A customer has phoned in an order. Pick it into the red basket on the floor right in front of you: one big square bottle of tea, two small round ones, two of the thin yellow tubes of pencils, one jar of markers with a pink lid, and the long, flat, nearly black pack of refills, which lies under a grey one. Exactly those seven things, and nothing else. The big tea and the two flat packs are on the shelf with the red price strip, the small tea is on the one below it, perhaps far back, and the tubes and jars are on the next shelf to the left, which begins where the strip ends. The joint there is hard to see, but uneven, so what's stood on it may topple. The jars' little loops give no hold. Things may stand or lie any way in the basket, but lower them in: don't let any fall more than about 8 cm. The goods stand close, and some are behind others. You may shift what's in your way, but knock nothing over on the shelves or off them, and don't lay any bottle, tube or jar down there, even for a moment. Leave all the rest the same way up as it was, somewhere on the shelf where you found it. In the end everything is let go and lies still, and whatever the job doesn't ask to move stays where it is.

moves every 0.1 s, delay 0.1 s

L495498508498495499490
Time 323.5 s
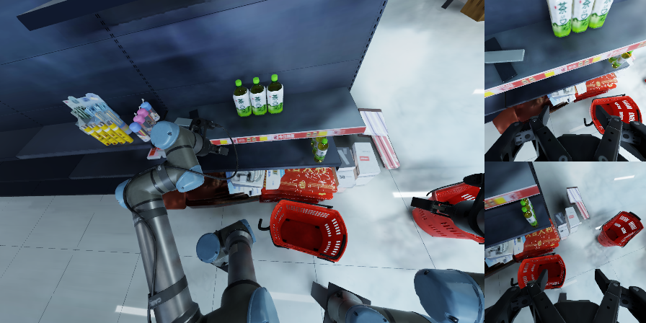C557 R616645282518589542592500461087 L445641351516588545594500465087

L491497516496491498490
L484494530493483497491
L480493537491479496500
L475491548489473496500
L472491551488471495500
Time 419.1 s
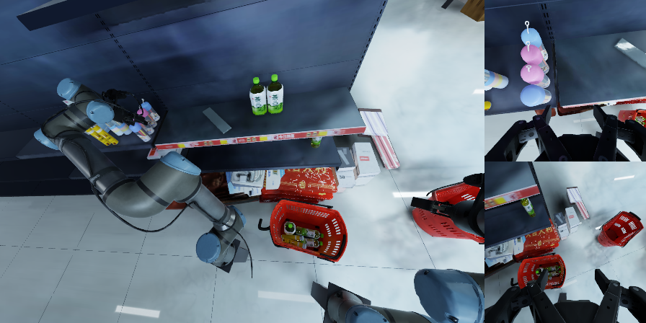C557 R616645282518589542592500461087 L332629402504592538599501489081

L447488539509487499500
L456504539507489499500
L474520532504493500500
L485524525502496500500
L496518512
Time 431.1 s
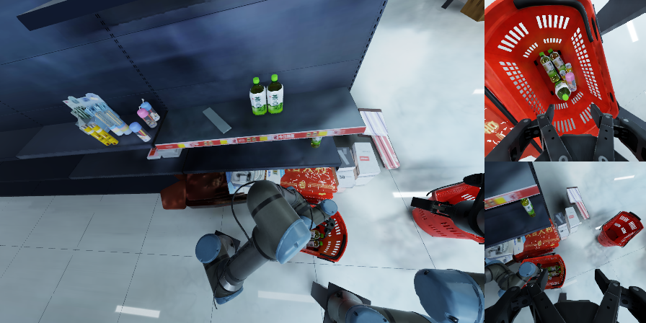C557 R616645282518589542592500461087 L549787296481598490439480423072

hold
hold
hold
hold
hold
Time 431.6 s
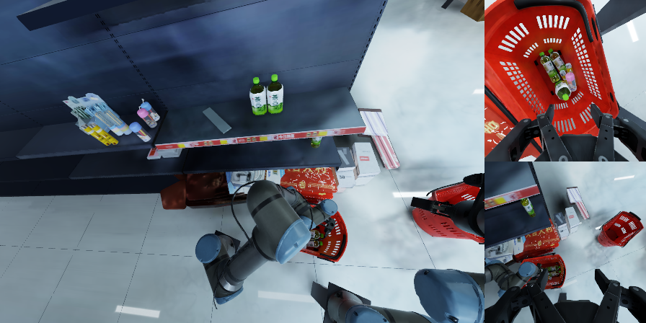C557 R616645282518589542592500461087 L549787296481598490439480423072

hold
hold
hold
hold
hold
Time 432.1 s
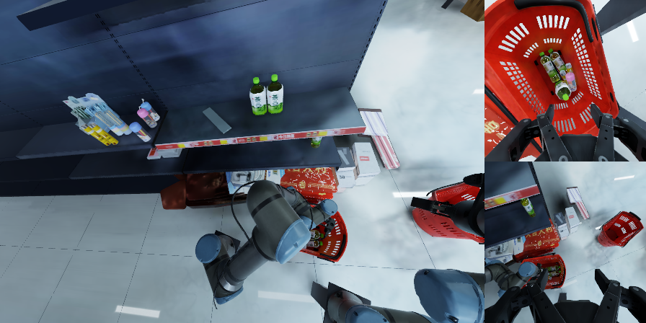C557 R616645282518589542592500461087 L549787296481598490439480423072

done
